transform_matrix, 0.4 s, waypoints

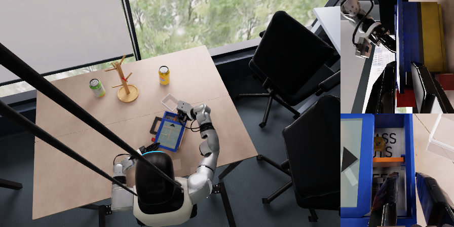R 394 -123 61, 26 61 -75, 91 -42 -3, 20. L 252 5 63, 44 -90 -2, -2 2 -100, 16. Camera -87 -39 1041, 46 -3 -89, -11 -99 -2
right matrix: 0.331 0.908 0.258 0.394 0.674 -0.418 0.609 -0.123 0.661 -0.028 -0.750 0.061; gripper: 0.020
left matrix: -0.896 -0.020 0.444 0.252 -0.444 0.017 -0.896 0.005 0.011 -1.000 -0.025 0.063; gripper: 0.016

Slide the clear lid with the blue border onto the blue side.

right matrix: 0.328 0.906 0.267 0.396 0.675 -0.423 0.605 -0.123 0.661 -0.018 -0.750 0.063; gripper: 0.021
left matrix: -0.899 -0.013 0.438 0.247 -0.439 0.013 -0.899 0.014 0.006 -1.000 -0.017 0.067
